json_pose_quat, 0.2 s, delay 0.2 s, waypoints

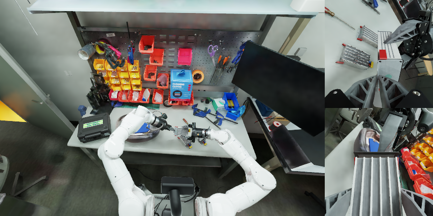R 502 -76 177, 29 90 -33, 76 -1 65, 57. L 492 -3 195, -5 -80 -60, -57 -47 67, 1. Camera -93 56 1112, 66 3 -75, 3 -100 0
{"right": {"position": [0.502, -0.076, 0.177], "rotation": [0.143, -0.433, -0.690, -0.562], "gripper": 0.057}, "left": {"position": [0.492, -0.003, 0.195], "rotation": [0.434, 0.850, -0.277, 0.113], "gripper": 0.001}}

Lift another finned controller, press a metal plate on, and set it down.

{"right": {"position": [0.503, -0.077, 0.177], "rotation": [0.146, -0.435, -0.688, -0.562], "gripper": 0.015}, "left": {"position": [0.494, -0.008, 0.192], "rotation": [0.430, 0.850, -0.280, 0.117], "gripper": 0.000}}
